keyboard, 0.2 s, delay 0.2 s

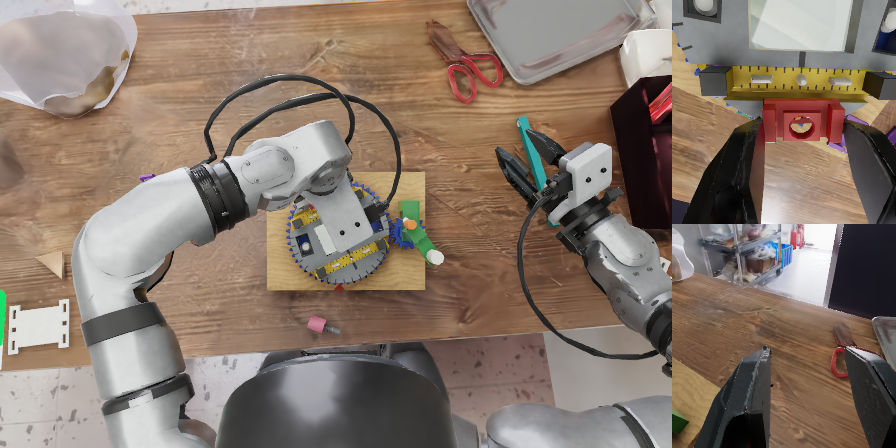R 226 546 237, -52 18 84, 85 -2 53, 39. L -21 607 195, -1 100 9, -87 3 -48, 43. Camera 737, 0 97 24, 100 0 0

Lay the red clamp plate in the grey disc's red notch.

L> s1 x43
